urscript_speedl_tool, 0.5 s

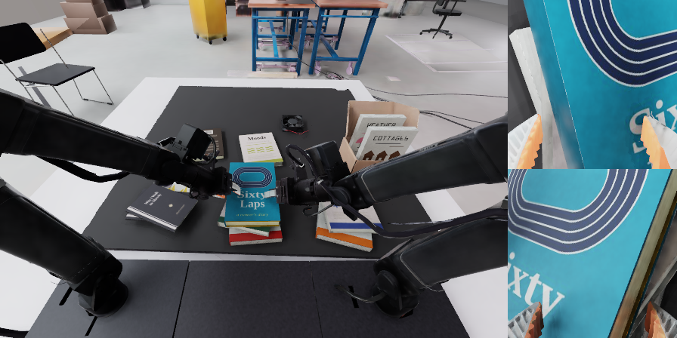R 61 469 377, -65 65 39, 76 53 36, 52. L -66 468 385, 57 77 28, 82 -53 -20, 51. Camera 539, 0 70 72, 100 0 0

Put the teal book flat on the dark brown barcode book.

speedl(in_tool([0.000, 0.001, -0.001, 0.01, -0.01, 0.00]), a=5) # right
rq_move(108) # right
speedl(in_tool([0.000, 0.001, -0.001, 0.01, 0.00, 0.00]), a=5) # left
rq_move(114) # left
